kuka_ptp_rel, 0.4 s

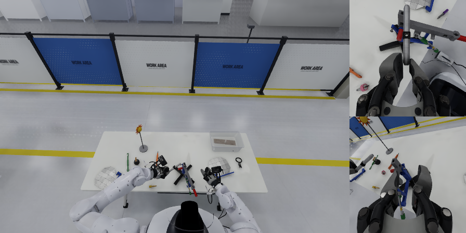R joints -95 -48 75 -124 -32 6 13, 437 -151 248, 84 52 -18, 42 -82 -40, 34. L joints 38 -27 -28 -113 21 -13 -27, 428 99 230, 40 -75 -53, -84 -53 11, 11. Camera -101 44 1323, 70 2 -71, 3 -100 0

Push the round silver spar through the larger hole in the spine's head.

R: PTP_REL {A1 16.43, A2 -9.00, A3 -23.02, A4 2.07, A5 -29.70, A6 20.64, A7 20.91}
R: GRIP(34.0)
L: PTP_REL {A1 -6.76, A2 -9.62, A3 4.35, A4 13.44, A5 8.30, A6 -13.27, A7 -9.17}
L: GRIP(0.0)
